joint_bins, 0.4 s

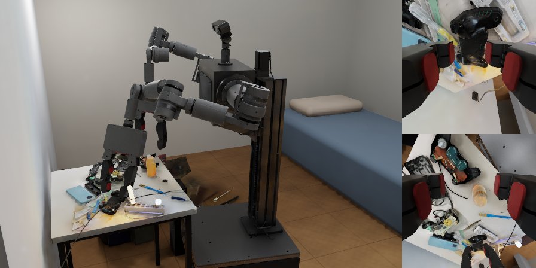R joints 18 81 4 -96 -72 -90 36, 420 -146 141, 2 8 -100, -79 61 3, 106. L joints -15 112 30 -51 -103 83 52, 602 168 55, 26 29 -92, -83 56 -5, 73. Torso joints 488. Base. Camera 520 1690 861, -18 -92 -34, -98 19 0

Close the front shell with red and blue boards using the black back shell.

128 128 128 128 128 128 128 254 136 131 123 136 138 133 130 190 128 128 128 128
